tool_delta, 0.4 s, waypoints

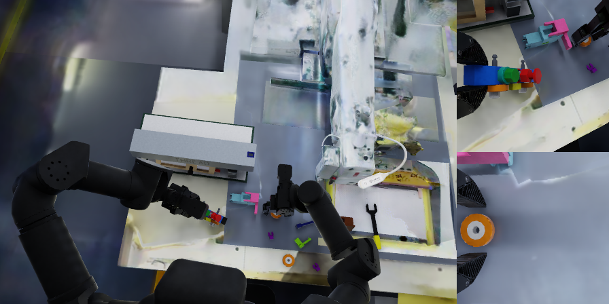R 198 1430 321, 1 100 1, 100 0 -9, 60. L -103 1274 306, 32 95 5, -42 19 -89, 26. Camera 1441, 1 93 37, 100 -1 0

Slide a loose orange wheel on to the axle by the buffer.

R501500500500500500450 L500500500500500500474
